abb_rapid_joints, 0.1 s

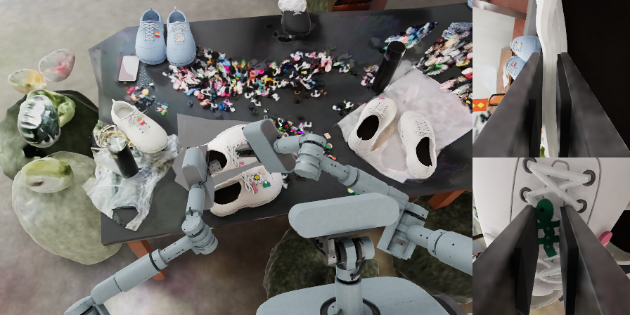R joints -5 102 -146 91 15 -81 -62, 599 78 243, 46 48 -75, -62 -44 -65, 12. L joints -156 -69 155 -118 30 71 11, 622 192 235, 91 -16 -39, -42 -20 -88, 6. Camera 4 190 1244, 50 -8 -86, -16 -99 0
T_ROB_R: MoveAbsJ [-5.2,102.2,-146.2,91.1,15.0,-81.3,-61.7], vmax, fine, tool0;
T_ROB_R: g_MoveTo 12.3;
T_ROB_L: MoveAbsJ [-156.4,-68.5,154.7,-117.6,29.7,71.1,10.6], vmax, fine, tool0;
T_ROB_L: g_MoveTo 6.4;

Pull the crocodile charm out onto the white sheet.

T_ROB_R: MoveAbsJ [-4.0,100.5,-147.2,93.3,16.7,-82.2,-60.0], vmax, fine, tool0;
T_ROB_R: g_MoveTo 0.0;
T_ROB_L: MoveAbsJ [-156.5,-68.5,154.6,-117.5,29.7,71.5,10.5], vmax, fine, tool0;
T_ROB_L: g_MoveTo 0.0;
